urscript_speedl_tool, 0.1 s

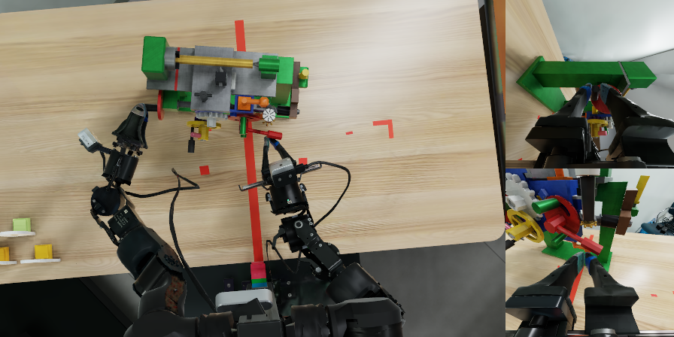R 31 1330 171, -29 19 94, 96 2 29, 0. L -221 1316 229, 32 0 95, 0 -100 0, 14. Camera 1470, 0 100 8, 100 0 0

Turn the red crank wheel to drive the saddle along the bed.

speedl(in_tool([0.031, 0.016, -0.004, 0.00, 0.00, 0.00]), a=5) # right
rq_move(255) # right
speedl(in_tool([0.000, 0.000, 0.000, 0.00, 0.00, 0.00]), a=5) # left
rq_move(255) # left
